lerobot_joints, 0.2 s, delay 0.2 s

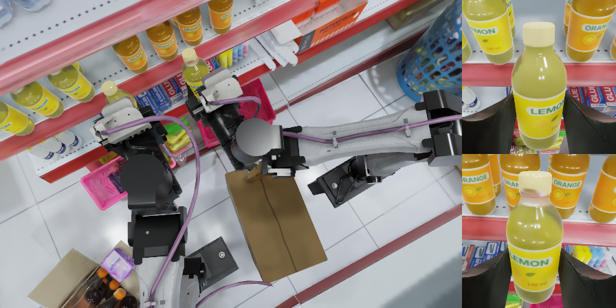R joints 63 93 62 37 62 -9, 332 34 725, 100 0 6, -1 -100 5, 46. L joints -25 55 44 7 -25 -1, 342 185 727, 100 -1 -6, -2 -100 -1, 45. Camera 78 109 1229, 18 -11 -98, -50 -87 0
{"right_j1.pos": 62.7, "right_j2.pos": 92.6, "right_j3.pos": 62.4, "right_j4.pos": 37.5, "right_j5.pos": 62.3, "right_j6.pos": -9.2, "right_grip.pos": 52, "left_j1.pos": -25.2, "left_j2.pos": 54.8, "left_j3.pos": 44.4, "left_j4.pos": 6.9, "left_j5.pos": -24.7, "left_j6.pos": -0.7, "left_grip.pos": 52}

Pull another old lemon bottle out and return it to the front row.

{"right_j1.pos": 62.7, "right_j2.pos": 89.5, "right_j3.pos": 61.2, "right_j4.pos": 38.9, "right_j5.pos": 62.2, "right_j6.pos": -10.2, "right_grip.pos": 0, "left_j1.pos": -25.3, "left_j2.pos": 55.7, "left_j3.pos": 46.2, "left_j4.pos": 7.9, "left_j5.pos": -25.5, "left_j6.pos": -0.4, "left_grip.pos": 0}
